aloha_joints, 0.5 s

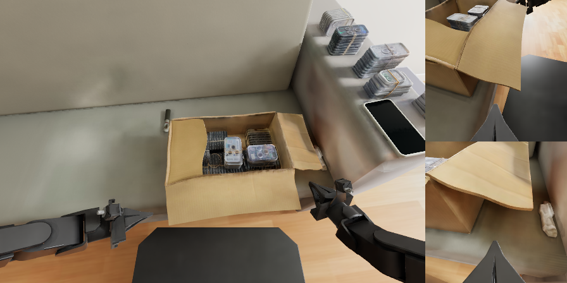R joints 1 56 65 -98 -57 -28 -24, 396 -286 70, 86 26 -44, 28 -96 -1, 0. L joints 16 -65 -84 102 27 -5 21, 302 193 113, 30 -84 -45, -94 -34 0, 0. Torso joints 177. Base. Camera 216 24 644, 51 0 -86, 0 -100 0
[0.279, -1.136, -1.462, 1.785, 0.466, -0.096, 0.364, 0.00, 0.012, 0.977, 1.141, -1.709, -0.999, -0.490, -0.420, 0.00, 0.177, 0.000, 0.000, 0.000]

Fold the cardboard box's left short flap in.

[0.279, -1.136, -1.462, 1.785, 0.466, -0.096, 0.364, 0.00, -0.071, 0.946, 1.141, -1.673, -0.999, -0.485, -0.329, 0.00, 0.177, 0.000, 0.000, 0.000]
